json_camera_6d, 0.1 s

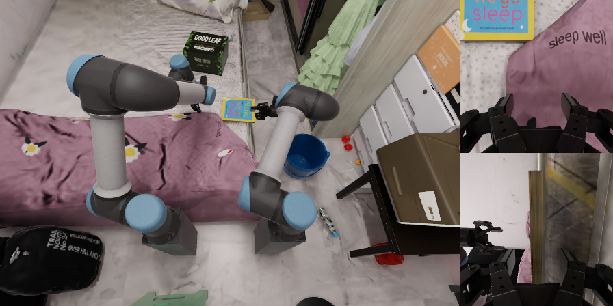R 130 -246 1392, -100 2 -2, -1 47 88, 55. L -159 -250 1233, 20 47 86, -4 88 -47, 60. Camera 1557, 0 -47 -88
{"right": {"position": [0.130, -0.246, 1.392], "rotation": [-0.024, -0.882, 0.471, -0.007, 0.471, 0.882], "gripper": 0.055}, "left": {"position": [-0.159, -0.250, 1.233], "rotation": [0.978, -0.061, -0.198, -0.040, 0.883, -0.468], "gripper": 0.060}}

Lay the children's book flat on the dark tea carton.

{"right": {"position": [0.128, -0.245, 1.392], "rotation": [-0.029, -0.882, 0.471, -0.008, 0.471, 0.882], "gripper": 0.055}, "left": {"position": [-0.160, -0.250, 1.231], "rotation": [0.978, -0.062, -0.197, -0.039, 0.883, -0.469], "gripper": 0.060}}
